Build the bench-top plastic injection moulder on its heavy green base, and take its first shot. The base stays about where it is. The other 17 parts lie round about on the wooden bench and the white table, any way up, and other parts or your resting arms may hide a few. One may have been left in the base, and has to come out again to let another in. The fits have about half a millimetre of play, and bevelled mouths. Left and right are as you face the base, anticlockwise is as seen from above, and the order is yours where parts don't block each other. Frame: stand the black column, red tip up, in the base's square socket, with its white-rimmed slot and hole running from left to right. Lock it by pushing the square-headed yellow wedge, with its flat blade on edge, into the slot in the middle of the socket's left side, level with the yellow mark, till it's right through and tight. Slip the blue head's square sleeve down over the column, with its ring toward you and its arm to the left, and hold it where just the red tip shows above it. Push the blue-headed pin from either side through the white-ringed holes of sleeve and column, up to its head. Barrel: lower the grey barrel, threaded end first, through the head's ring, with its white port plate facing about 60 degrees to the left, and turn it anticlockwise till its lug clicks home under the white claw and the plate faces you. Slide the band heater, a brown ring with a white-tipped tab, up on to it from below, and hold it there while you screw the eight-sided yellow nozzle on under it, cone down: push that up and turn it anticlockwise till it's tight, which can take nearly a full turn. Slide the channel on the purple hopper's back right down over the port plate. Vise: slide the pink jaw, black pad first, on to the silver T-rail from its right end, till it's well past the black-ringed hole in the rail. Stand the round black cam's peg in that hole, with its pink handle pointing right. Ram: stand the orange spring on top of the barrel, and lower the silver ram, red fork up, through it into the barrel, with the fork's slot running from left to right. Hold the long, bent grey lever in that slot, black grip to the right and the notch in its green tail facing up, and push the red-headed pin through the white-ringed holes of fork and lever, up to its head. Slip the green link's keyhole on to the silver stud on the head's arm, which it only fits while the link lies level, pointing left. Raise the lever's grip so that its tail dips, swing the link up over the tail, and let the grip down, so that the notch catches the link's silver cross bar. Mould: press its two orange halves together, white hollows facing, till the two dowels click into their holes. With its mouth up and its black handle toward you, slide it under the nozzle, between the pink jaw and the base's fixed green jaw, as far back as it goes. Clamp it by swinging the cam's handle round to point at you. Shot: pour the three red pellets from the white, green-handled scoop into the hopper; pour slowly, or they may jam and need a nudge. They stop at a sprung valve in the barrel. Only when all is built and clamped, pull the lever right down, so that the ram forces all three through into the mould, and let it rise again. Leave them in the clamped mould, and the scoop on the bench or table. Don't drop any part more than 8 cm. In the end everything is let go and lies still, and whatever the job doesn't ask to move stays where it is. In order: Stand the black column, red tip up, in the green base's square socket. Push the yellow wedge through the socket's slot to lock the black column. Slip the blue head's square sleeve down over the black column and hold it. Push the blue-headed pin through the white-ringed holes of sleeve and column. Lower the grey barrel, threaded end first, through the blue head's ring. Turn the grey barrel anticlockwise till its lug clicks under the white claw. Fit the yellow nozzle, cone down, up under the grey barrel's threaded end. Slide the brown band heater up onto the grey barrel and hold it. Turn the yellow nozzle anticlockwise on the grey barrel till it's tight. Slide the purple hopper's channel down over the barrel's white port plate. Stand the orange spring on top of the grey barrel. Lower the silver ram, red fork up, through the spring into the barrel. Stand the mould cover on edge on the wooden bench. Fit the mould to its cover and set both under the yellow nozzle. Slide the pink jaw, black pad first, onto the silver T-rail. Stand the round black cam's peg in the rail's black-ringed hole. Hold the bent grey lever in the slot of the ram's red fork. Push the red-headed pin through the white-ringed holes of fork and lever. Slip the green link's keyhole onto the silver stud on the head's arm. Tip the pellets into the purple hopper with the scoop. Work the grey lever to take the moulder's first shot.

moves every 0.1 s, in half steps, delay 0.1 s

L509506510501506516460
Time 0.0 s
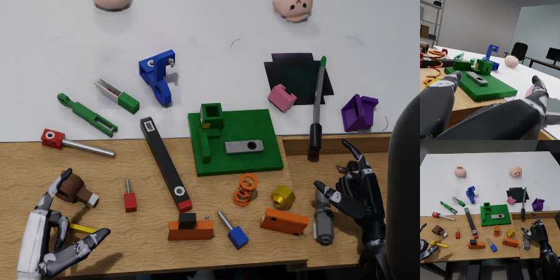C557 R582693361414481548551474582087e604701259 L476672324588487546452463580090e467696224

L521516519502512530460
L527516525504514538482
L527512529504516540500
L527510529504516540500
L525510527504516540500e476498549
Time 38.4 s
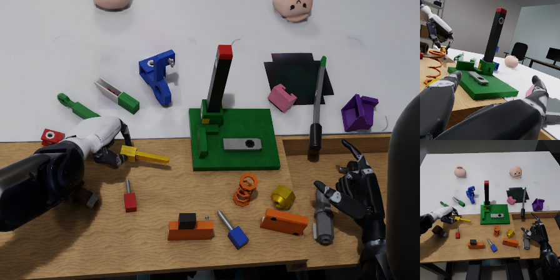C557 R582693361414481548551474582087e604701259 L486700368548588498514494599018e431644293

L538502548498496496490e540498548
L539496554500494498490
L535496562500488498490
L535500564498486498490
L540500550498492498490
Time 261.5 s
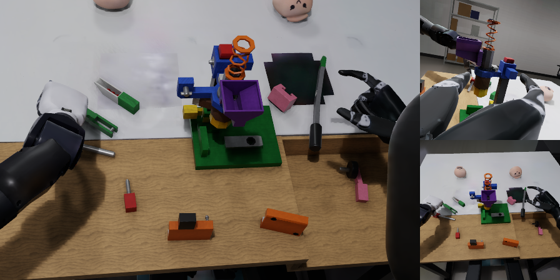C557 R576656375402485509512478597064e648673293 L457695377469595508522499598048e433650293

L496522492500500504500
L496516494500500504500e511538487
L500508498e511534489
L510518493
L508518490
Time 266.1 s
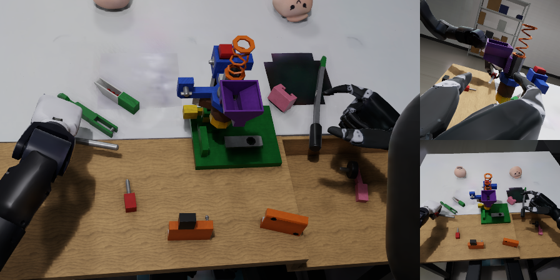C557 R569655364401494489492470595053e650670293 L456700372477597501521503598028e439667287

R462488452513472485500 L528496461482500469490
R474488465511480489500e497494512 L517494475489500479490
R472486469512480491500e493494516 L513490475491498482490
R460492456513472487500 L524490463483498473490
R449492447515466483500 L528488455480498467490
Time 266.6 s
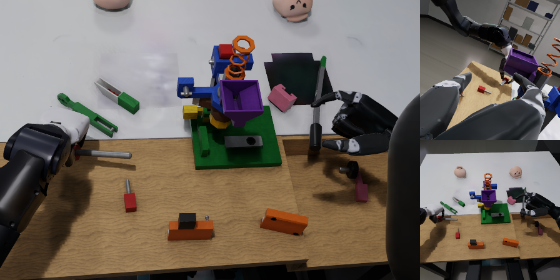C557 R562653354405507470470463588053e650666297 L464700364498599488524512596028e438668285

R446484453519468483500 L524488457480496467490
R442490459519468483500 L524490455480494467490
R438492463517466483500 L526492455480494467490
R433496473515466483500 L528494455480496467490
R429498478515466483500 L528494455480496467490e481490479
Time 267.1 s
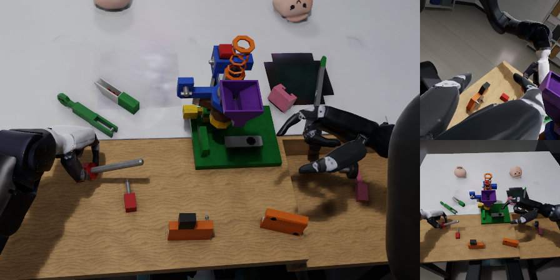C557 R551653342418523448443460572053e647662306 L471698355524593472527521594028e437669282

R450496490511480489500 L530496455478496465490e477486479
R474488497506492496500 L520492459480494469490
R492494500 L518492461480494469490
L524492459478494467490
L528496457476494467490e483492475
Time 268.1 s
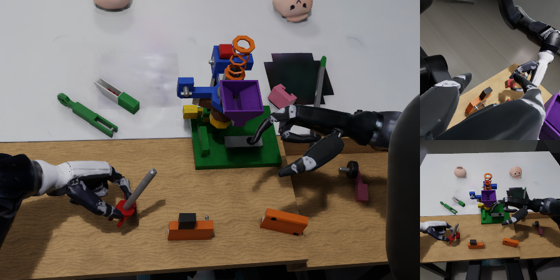C557 R541653339428533439430461560053e639658314 L487692334571546447541534585028e433669273

L534494458474496465490e489498475
L524494463476496469490
L522488469478494469490
L528488467478494467490
L534492466476496467490e497508474
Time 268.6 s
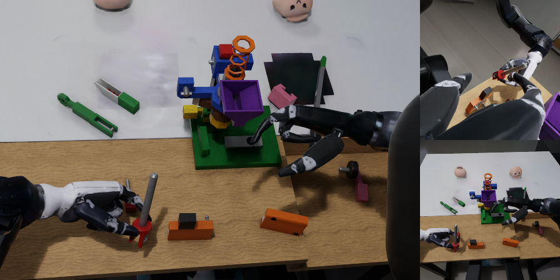C557 R541653339428533439430461560053e639658314 L495688325581512443550536579028e433671267

L536492464474496465490e495504476
L526492469476496469490
L523488473478494469490
L527488473478494467490
L532488470476496465490e505512476
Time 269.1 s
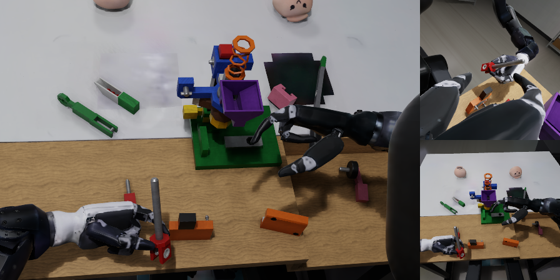C557 R541653339428533439430461560053e639658314 L502684318581477447558535573028e434675262

L531490472474496465490e501506480
L525490475476496469490
L521486481478496469490
L523486481476496467490
L525486483474498465490e513516485
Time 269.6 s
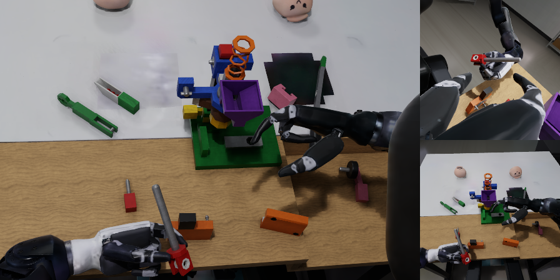C557 R541653339428533439430461560053e639658314 L508680312571445457566531568028e437679257

L525486485474498465490e508510490
L522488491478498469490
L520484497478496469490
L524484499478498465490
L526486499476500463490e526522501
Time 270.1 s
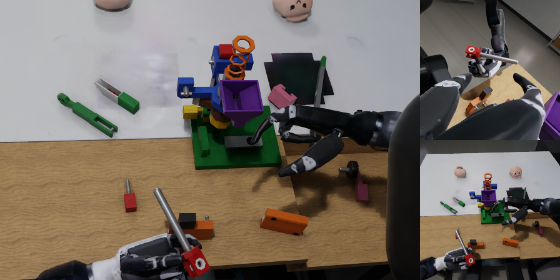C557 R541653339428533439430461560053e639658314 L513676310552420471573524564028e441684254

L528488505476500463490e525520511
L528488509478500467490
L523484519480500465490
L527486519480502463490
L529488519478502463490e543526518
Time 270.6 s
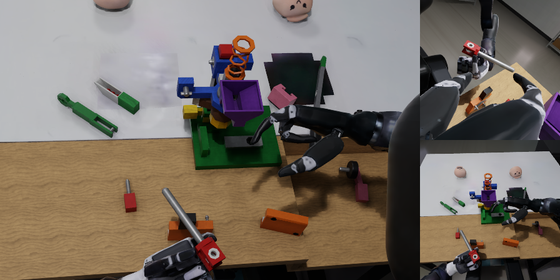C557 R541653339428533439430461560052e639658314 L518673311528405487578514561028e448689254

L529486517478504463490e543524520
L527486521482504465490
L523482527482502463490
L527484525482502461490
L529486525480504461490e555522521
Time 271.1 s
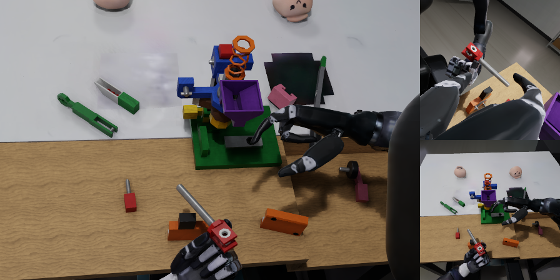C557 R541653339428533439430461560052e639658314 L523671318496400507581501559028e460696256

L529486525480506461490e553518523
L529484527482506463490
L524484531482504461490
L527486529482504461490
L527484529482504461490
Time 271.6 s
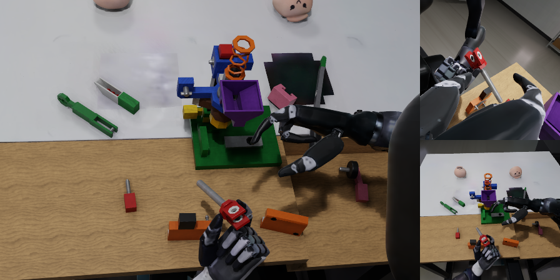C557 R541653339428533439430461560052e639658314 L528669324466409525580487558028e472700260

L526484531482504461490e557508523
L527486529482506463490e551504527
L525484523487506471490
L517484519491502476490
L511490511495502486490
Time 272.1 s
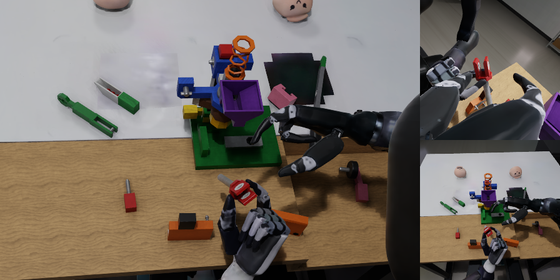C557 R541653339428533439430461560052e639658314 L532667331444427539576473559028e484702263

L511492511495502488490
L509494512493502486490
L511494513493502484490e519498517
L511492515493502484490e517496519
L511490515495502486490
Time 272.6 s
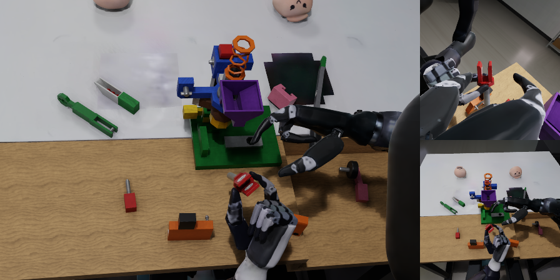C557 R541653339428533439430461560052e639658314 L534666334437436543573469561028e489702264

L510490508496502492490
L504494502
hold
hold
hold
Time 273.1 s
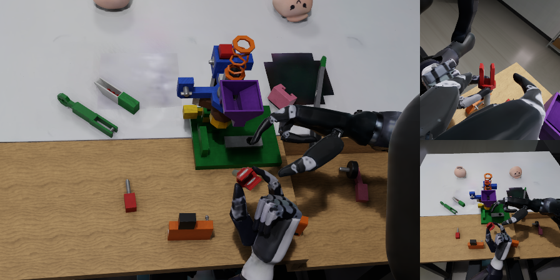C557 R541653339428533439430461560052e639659314 L535665336433441545571467562028e491702266

R490508492502498500500
R481514483
R483510485
R485510485
R485512487
R485512485500500502500
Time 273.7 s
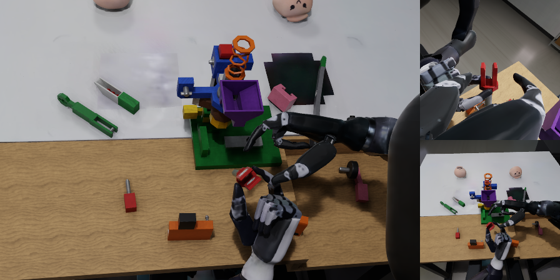C557 R539656337429535439429461559052e638660314 L535665336433441545571466561028e491702266

R489506489
R490506492
R490508492
R488510491
R489510489
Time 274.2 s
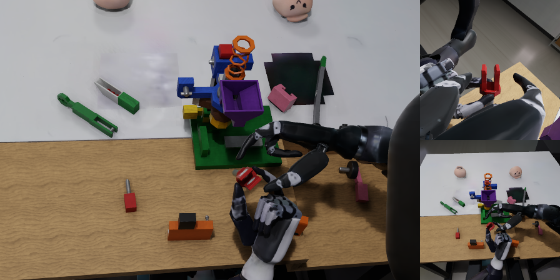C557 R537658335429535439429461559052e637662313 L535665336433441545571466561028e491702266

R492506494
R496502496
hold
hold
hold
R498498500502500500460
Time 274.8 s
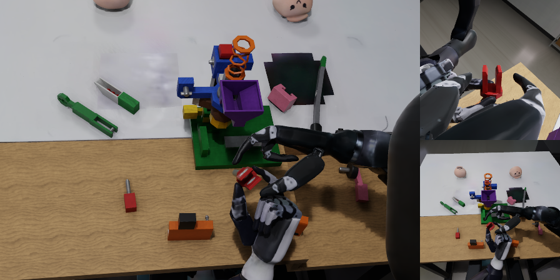C557 R535659334429535439429461559052e636663313 L535665336433441545571466561028e491702266

R498498500502500500460
R498498500500500500474
R500500498500500500482
R500500498500500500482
R500500500500500500482
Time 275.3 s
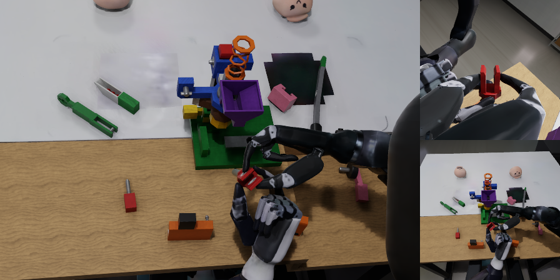C557 R535659334429535439430460559023e636663313 L535665336433441546572467561029e491702266

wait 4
L500500500500500500520
L500500500500500500520
L500500500500500500515
hold
hold
hold
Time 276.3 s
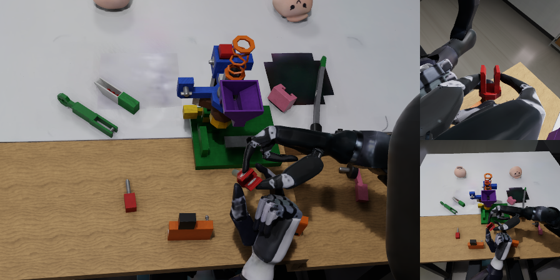C557 R535659334429535439430461559023e636663313 L535665336433441546572467561037e492702265

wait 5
L519514489
L535530478
L546540468502498504500
L544540464503496510500
R516474501494506502490 L523526475507492516500
R530448500490512505490 L505512484509488520500
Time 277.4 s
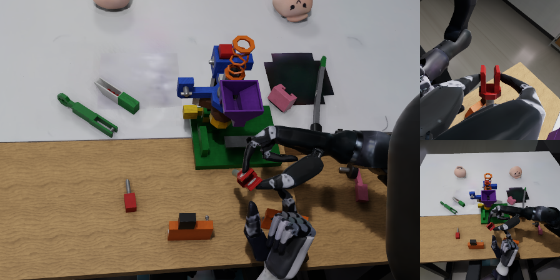C557 R535659334429534439430461560023e637663313 L542671330436436542572468561037e496703264

R540436500490514507490 L493504488509488520500
R542438506488516503490 L491504490509488522500
R538438510486516503490 L489504489511486525500
R534434510490516503490 L487504489511486525500e485504481
R525434515490516503490e540438506 L487504489509486524500e487504477
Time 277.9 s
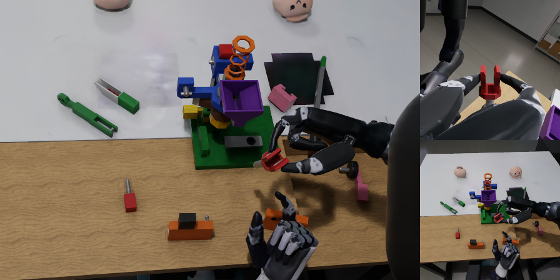C557 R542644335420524445440465572023e644658311 L543671327445422530572474565037e494703263

R519428519490516503490e535424514 L489508489505486524500
R519426523492516502490 L493508488507488524500
R513422527494516504490 L491504488509488524500
R505426528492514504490e511430521 L491502488509488526500
R499428528492514504490e509424522 L491502488507488524500
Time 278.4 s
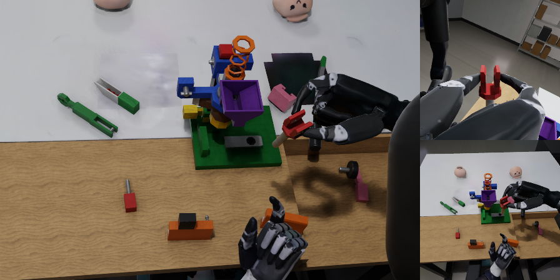C557 R546628340412514454452473583023e650646313 L541670324459411517568482571037e490703261

R496424534496516504490 L491502488507486524500e483502477
R492422540498516506490 L493502488509486524500e485502471
R486430537494514506490e489436525 L491504490505486522500
R480434541492514506490e485430527 L493504488505486524500
R478430547496514506490 L491500486507484524500
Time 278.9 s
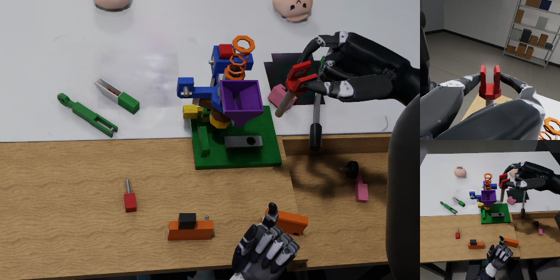C557 R543614349407507464464480591023e648633319 L541669321476403506563489577037e486703257

R480428549498514508490 L489500487507484524500e490502465
R474440549492514508490e469442526 L491500488507486524500e496502458
R467448550488514505490e465436528 L493502488503486522500
R469442551494514506490 L497500486503486520500
R465442552494514506490 L495498486505486522500
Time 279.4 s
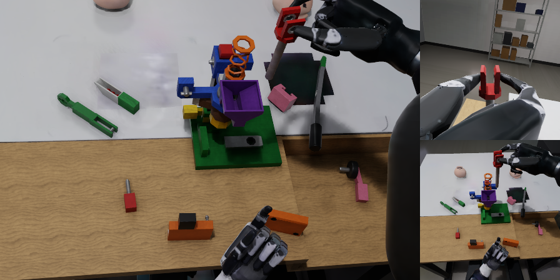C557 R539603362403501478478488597023e642621325 L539668319496400497554495584037e483703251

R459462556488514503490e451448526 L493498488507484524500e502502458
R459468554488514503490e451444524 L493498488507484522500e510502452
R470484537494510504490 L493498488505482522500
R477502521498504504490 L501494480507482528500
R487516511 L497490482508478530500e504498454
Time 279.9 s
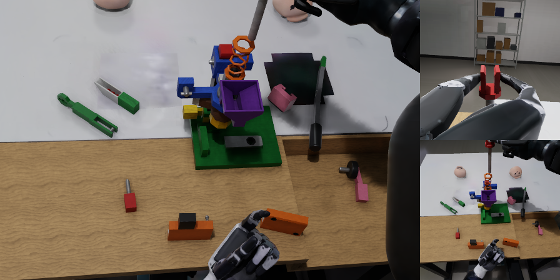C557 R532597374401496489489495599023e633612329 L539666316518402490543499590037e482703244

R494514506e500476498 L493490486510476533500e511498448
Re504466494 L493492488506474530500
R502486500 L497490486509476528500
R504474498 L497488488511476529500
R502490498 L494490492511476529500e512496467
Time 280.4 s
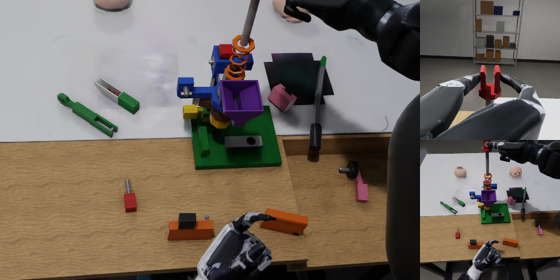C557 R530600376401497490490496599023e632610330 L539663312547413487525499597037e482703236

L490488496511476529500e516498467
Re502476496 L494490498509476528500
Re502474496 L498488498511476529500
R502490500 L496488500513476529500
R500490498 L494488504513476529500
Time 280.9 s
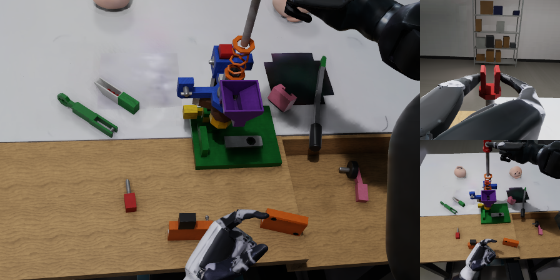C557 R530600376401497490490497599023e632607329 L538660312571430490505490599037e483702232

R500506500 L494490506513476529500
R500506502 L492490508513476529500
L492490510513476529500
L489490511513476529500
Re500486498 L489490513513476529500
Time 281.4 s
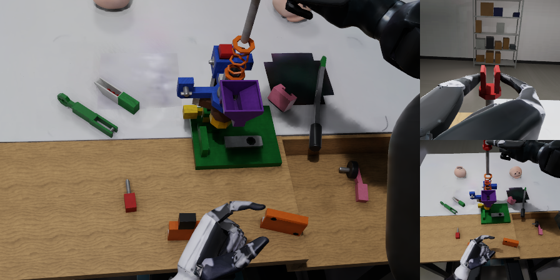C557 R530600376401496490490496599023e632606329 L536657313587451499488477597037e483702232

Re500486498 L489492515513476529500
R500496498 L487492517515476529500
R500494498 L485492519515476529500
L485492519515474529500
L483494519515474529500e505502512
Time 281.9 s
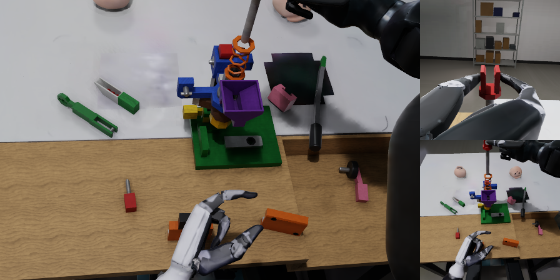C557 R531600376401496490490496599023e632605329 L534655317596474514477461589037e483702233

L483494521515476529500
L483494521513476529500
L483494521515476529500
L479494521515476529500
L477498521515474529500
